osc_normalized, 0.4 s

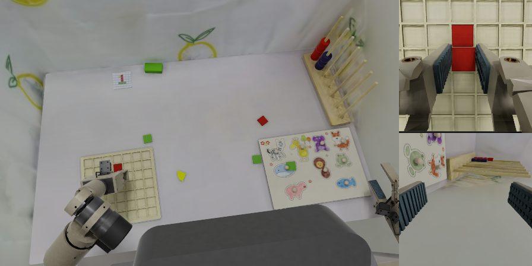R 224 -450 129, 94 0 -35, 35 3 94, 76. L 329 249 31, 34 0 -94, 1 -100 0, 24. Camera 133 30 904, 32 -4 -95, -13 -99 0

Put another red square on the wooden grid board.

[0.000, 0.000, 0.000, 0.000, 0.000, 0.000, -1.00, 0.004, -0.001, -0.040, 0.000, 0.000, 0.000, 0.49]
